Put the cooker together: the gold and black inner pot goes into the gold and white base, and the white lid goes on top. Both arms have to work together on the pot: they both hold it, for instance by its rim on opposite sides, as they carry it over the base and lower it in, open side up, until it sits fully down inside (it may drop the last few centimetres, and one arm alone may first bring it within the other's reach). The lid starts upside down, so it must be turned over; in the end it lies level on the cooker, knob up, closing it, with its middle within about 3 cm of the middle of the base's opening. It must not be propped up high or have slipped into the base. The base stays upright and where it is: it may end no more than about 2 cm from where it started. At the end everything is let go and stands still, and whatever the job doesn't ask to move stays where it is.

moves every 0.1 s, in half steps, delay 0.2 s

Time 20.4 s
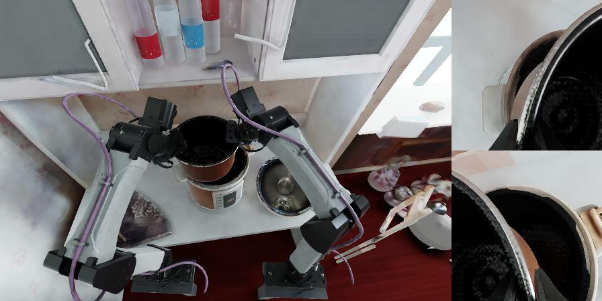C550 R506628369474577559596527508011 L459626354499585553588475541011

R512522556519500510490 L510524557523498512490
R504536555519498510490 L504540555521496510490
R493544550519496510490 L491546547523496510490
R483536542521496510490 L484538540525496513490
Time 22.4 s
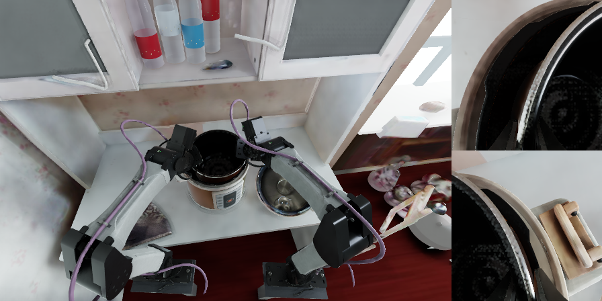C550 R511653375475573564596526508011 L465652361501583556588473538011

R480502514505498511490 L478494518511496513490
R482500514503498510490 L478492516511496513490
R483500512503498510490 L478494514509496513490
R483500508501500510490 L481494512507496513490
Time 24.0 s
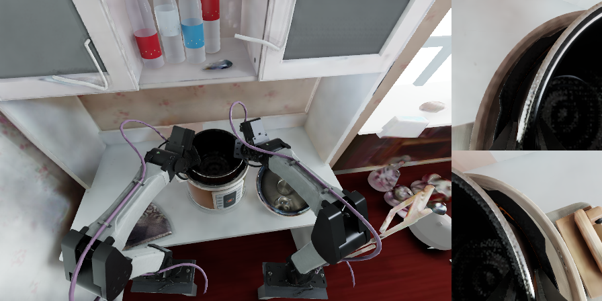C550 R508655377470572563595530511011 L462653362496581559589477538011

R508484501504506500490 L502494504
R508484501 L502494504
R508484501 L502494504
R506486503 L500492504
R506486503 L500492504
R504486504504502500520 L500494504502496498519
R504488504504502500520 L500496502502496498519
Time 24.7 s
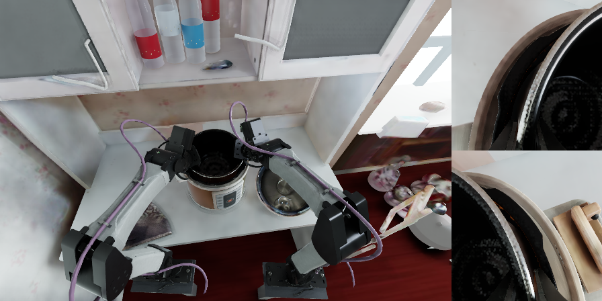C550 R509654376470571563595531509012 L462652363496580559590477537012

R503494506502500498516 L498500500500496498516
R509520511501500490500 L499502490
R509536511497500488500 L499502488
R509536511497500488500 L499502488
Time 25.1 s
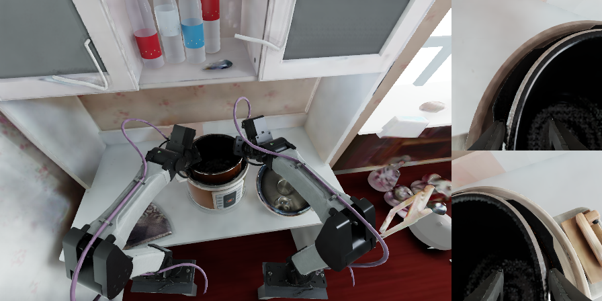C550 R508649376467568566593535510030 L462652364495579561589476538029

R507536511497500488500 L499502488
R507530509497500490500 L499502488
R508520505499500494500 L499504488
R506510503 L499502490
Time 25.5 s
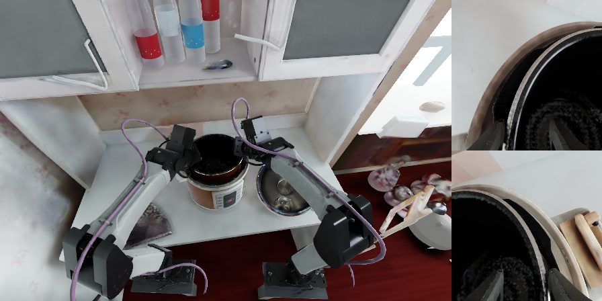C550 R508652376470570565594532510030 L462651364495579561589475539030

R504508502 L499502490
R504508500 L499502492
R504508498 L497502494
R504508496 L496502496
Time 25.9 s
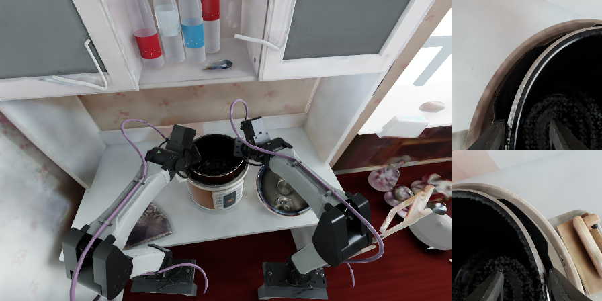C550 R508652377470569566595531511030 L462651364496579561589475539030

R502506496 L498502496
R503506494 L498504496
R501506494 L498504498
R501506494 L498504498
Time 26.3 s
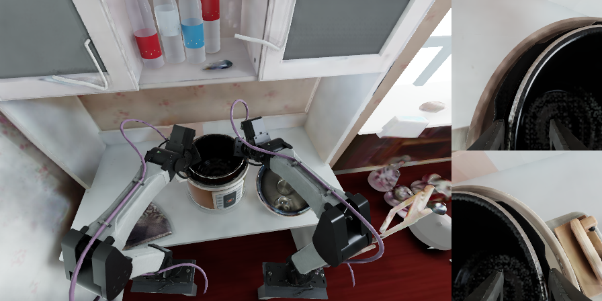C550 R509652378470569566595531510030 L462651363496580560589475538030

R501506494
R499504494 L500504500
R499506494 L502504504
R501504494 L504504504
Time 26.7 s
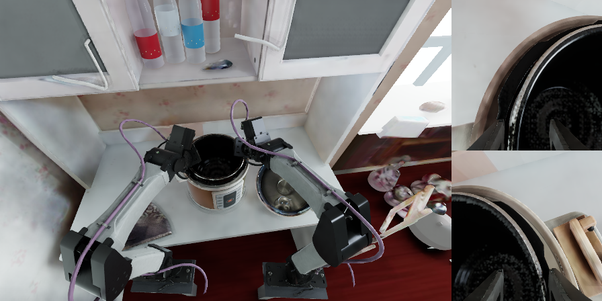C550 R509652378470569566595531510030 L461651362495580560589476539030

R501504494 L504504504
R506464481 L503462490
R512424467 L502422478
R532418461492512503500 L517410476505504487500
R550422465489526509500 L531426473507508475500
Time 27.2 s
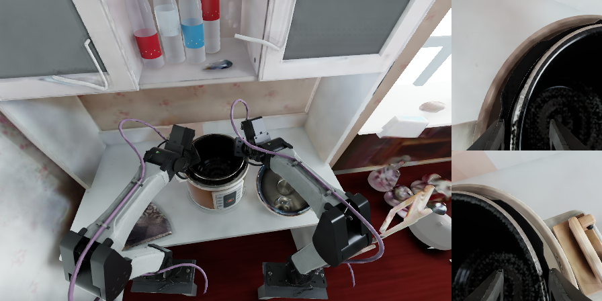C550 R509651376471571564595530510030 L461647362495580560589476539030

R570462467483538510500 L541470472502512464500
R579500474475546507500 L552484479502516458500
R586522483473550507508 L557488490505520452500
R584520485475552507508 L563490497509522451500
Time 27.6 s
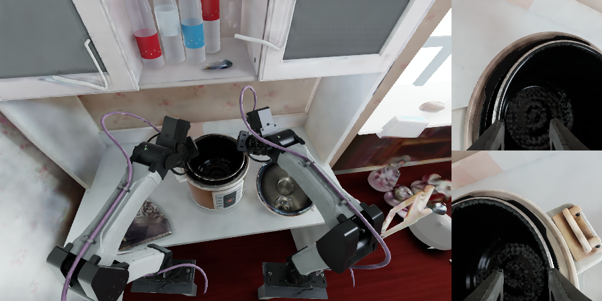C550 R513642371471573562592538498030 L466636359508576564586463534030

R584518487479552506508 L562490503511522449506
R584518487479552506500 L564484505514522447506
R584518485479552504507 L564478507514524447509
R586520485480554502505 L566472507514524447506
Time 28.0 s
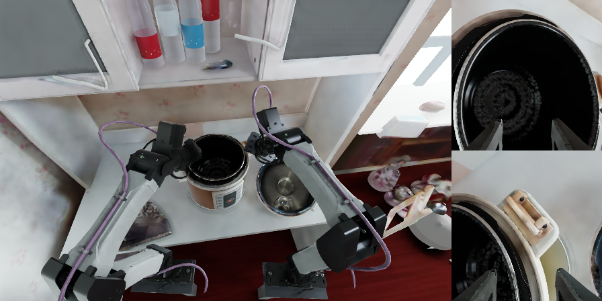C550 R522646369479580557587542473041 L472637357528571564579445526035

R584522483478554500506 L566470507514526447509
R586524483478554498500 L566468503514528447507
R588528483478554498507 L564466503513530449509
R590530483478554496505 L564462503511532449506
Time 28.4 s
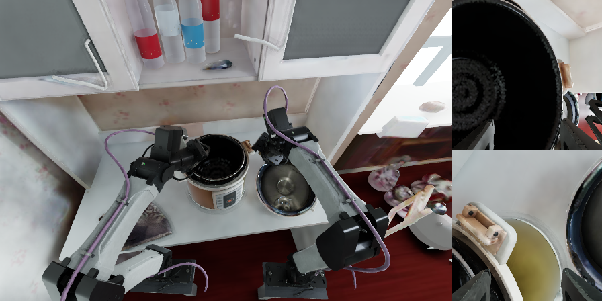C550 R531650366487585551575542450048 L479636357549560563566427518047

R590532483477554493507 L564460501511536451509
R588534481475554493500 L564462501509538453507
R589534479475554491506 L566468501507542454509
R589530479477554492500 L564472499506544458506
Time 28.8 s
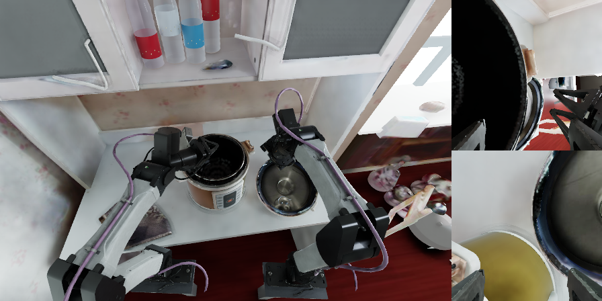C550 R540654364495590544560538429057 L487632357569546556550414509058

R570516483485540490500 L547476497507534469500
R550506487491526489500 L543472491507534471507
R535498492495514487500 L544472487509538469506
R531498493495510487500 L535480490507532477500
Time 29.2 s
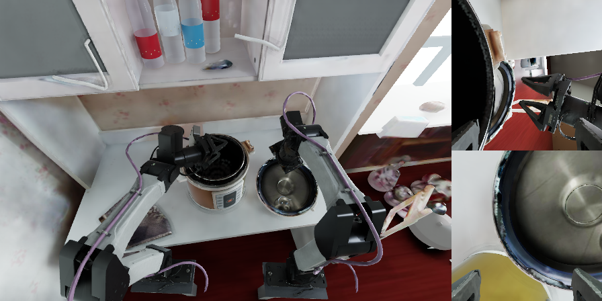C550 R547658362500593536544532416060 L493630357583533545536407502067

R531498495496508485500 L534486485506532479506
R531496495497508486500 L532484481506532479506
R528498497497508488500 L530484479506534479500
R521500496499506492500 L524490482506528485500
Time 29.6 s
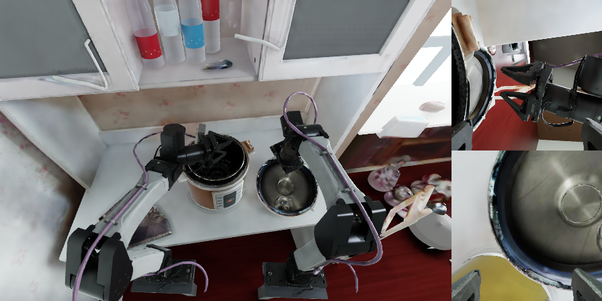C550 R548658362503594535543531415060 L497628357591524535526404497075

R512500499499504494500 L520492480505526487506
R504500498 L520492478505526488506
L522494478505526488500
L522498478503526488500
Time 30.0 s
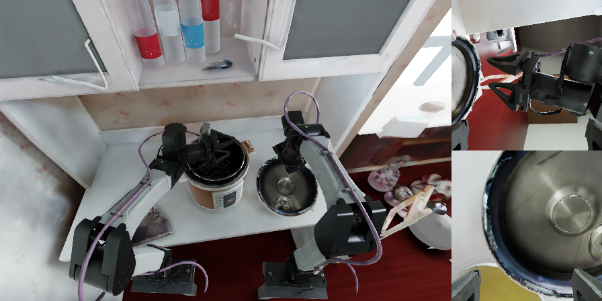C550 R551657362508594534542528414060 L500626356595517526519402494081

L520498480503526488500
L516500480505522492500
L512502483505516494500
L508502485504512496500
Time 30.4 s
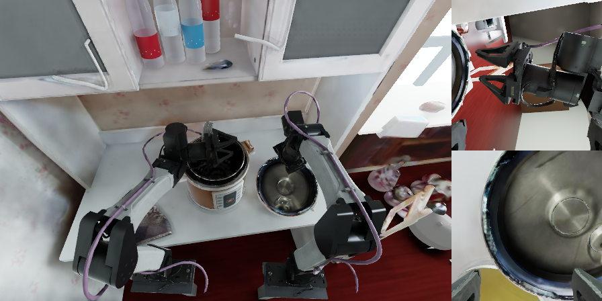C550 R551657362508594534542528414060 L501626355597513519514401493081

L507504487502510496500
L507506487502510498500
L507508487500510498500
L505506490500508500500
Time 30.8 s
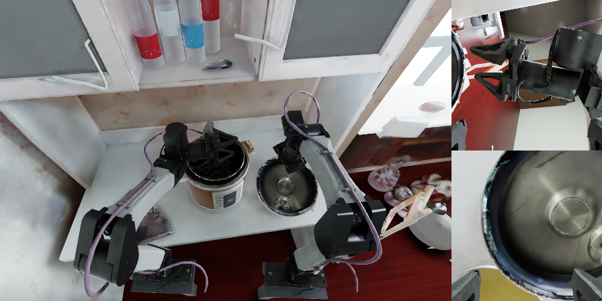C550 R551657362508594534542528414060 L501625354598511517513401491081

L503506494
hold
hold
hold
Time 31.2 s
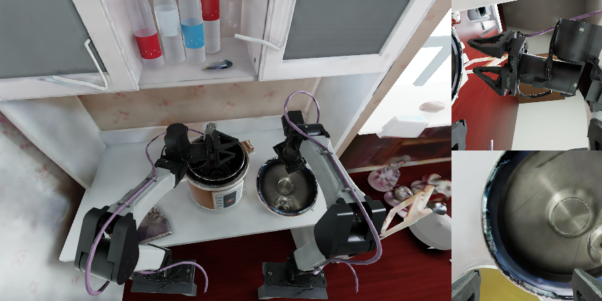C550 R551657362508594534542528414060 L502626353598511513512401491081

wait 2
R492516523490498501500
R483532546480498500500
R478542558476500499500
R472552555472500499500
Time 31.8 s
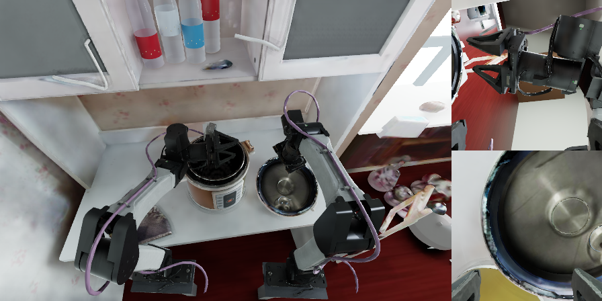C550 R551658365508595532542525413060 L502626353599511513512401491081

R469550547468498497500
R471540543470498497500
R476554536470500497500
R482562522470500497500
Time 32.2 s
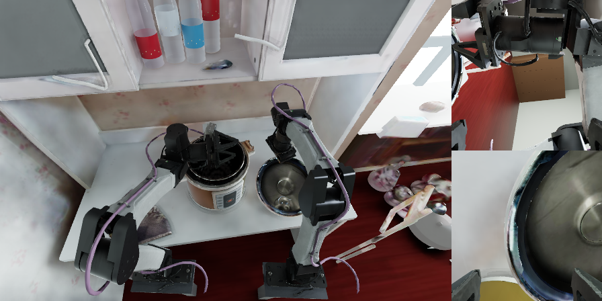C550 R547666379509598520542515411060 L502626353599511513512401490081

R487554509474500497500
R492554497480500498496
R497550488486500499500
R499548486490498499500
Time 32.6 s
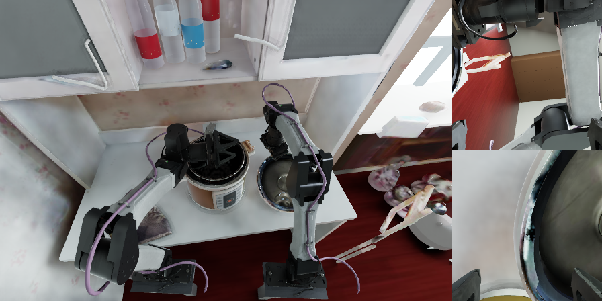C550 R545674384511599510542505409059 L502626353599511513512401490081

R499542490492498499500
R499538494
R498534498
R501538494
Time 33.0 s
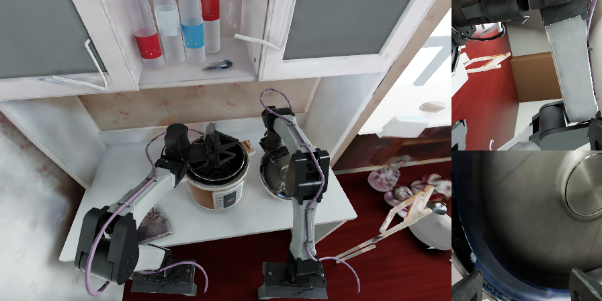C550 R545679383511599507542502409057 L502626353599511513512401490081

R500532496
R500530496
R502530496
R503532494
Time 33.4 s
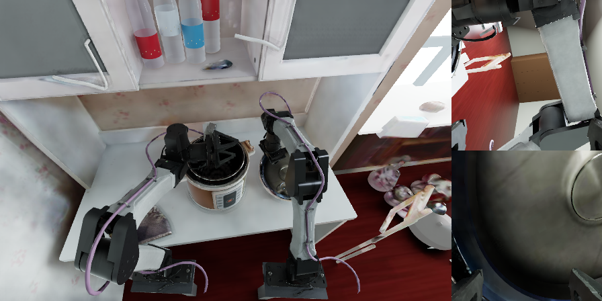C550 R545682383511599507542502409057 L502626353598511513512401490081

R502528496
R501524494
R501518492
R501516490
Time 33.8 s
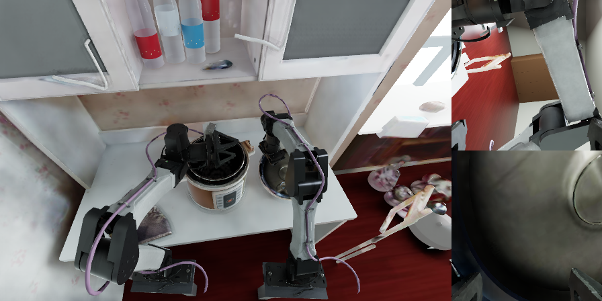C550 R545685384511599508542502409057 L502626353598511513512401490081

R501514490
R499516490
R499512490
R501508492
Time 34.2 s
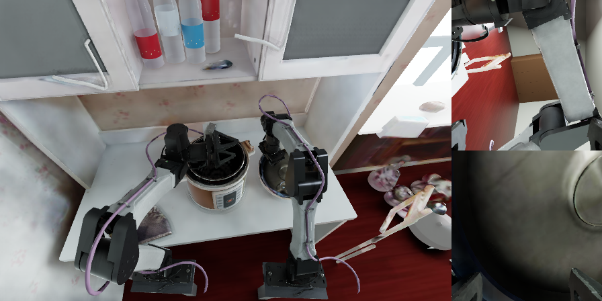C550 R545686383511599507542502409057 L502626353598511513512401490081

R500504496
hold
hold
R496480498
